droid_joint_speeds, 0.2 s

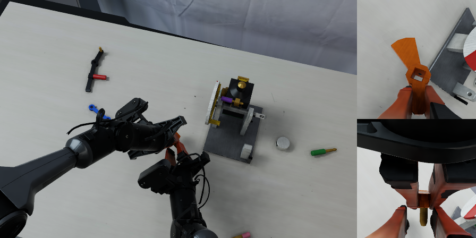R joints 60 119 -52 48 -48 -58, 347 47 94, 87 35 -35, 50 -67 55, 26. L joints -20 104 -61 -33 24 -38, 371 64 99, 39 -40 -83, 51 -66 56, 13. Camera 68 -32 895, 41 10 -91, 25 -97 0

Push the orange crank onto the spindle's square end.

[0.01, 0.00, 0.00, 0.00, 0.00, 0.00, 0.74, 0.00, 0.00, 0.00, 0.00, 0.00, 0.00, 1.00]
